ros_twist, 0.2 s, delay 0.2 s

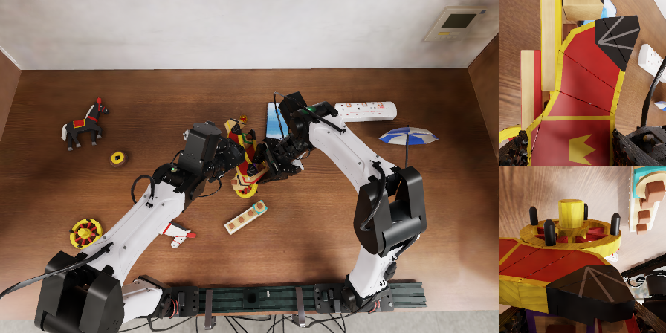R 306 -8 132, -24 64 -73, -95 -31 3, 47. L 348 51 158, 55 -46 -70, 24 -71 66, 50. Camera 14 29 860, 39 -2 -92, -2 -100 1

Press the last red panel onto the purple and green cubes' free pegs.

right_twist: {linear: {x: 0.000, y: 0.002, z: 0.004}, angular: {x: 0.05, y: -0.07, z: 0.09}}
right_gripper: {position: 0.001}
left_twist: {linear: {x: 0.002, y: 0.002, z: 0.002}, angular: {x: 0.00, y: 0.00, z: 0.00}}
left_gripper: {position: 0.007}
